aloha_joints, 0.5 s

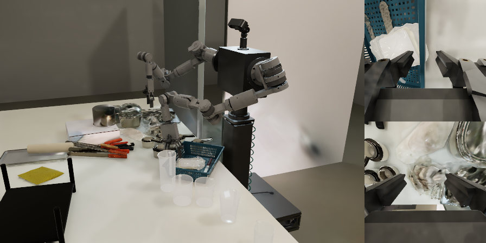R joints 131 -51 -82 -99 51 140 27, 401 -481 213, 0 0 -100, -2 -100 0, 74. L joints 22 112 -29 -35 -55 98 -119, 391 56 56, -15 18 -97, 75 -62 -23, 47. Camera 934 1679 900, -32 -88 -34, -94 34 0
[0.376, 1.948, -0.514, -0.619, -0.967, 1.715, -2.070, 0.64, 2.281, -0.889, -1.424, -1.728, 0.896, 2.441, 0.479, 1.00]

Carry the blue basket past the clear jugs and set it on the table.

[0.382, 1.946, -0.511, -0.639, -0.958, 1.719, -2.077, 0.00, 2.276, -0.891, -1.421, -1.735, 0.898, 2.442, 0.483, 1.00]
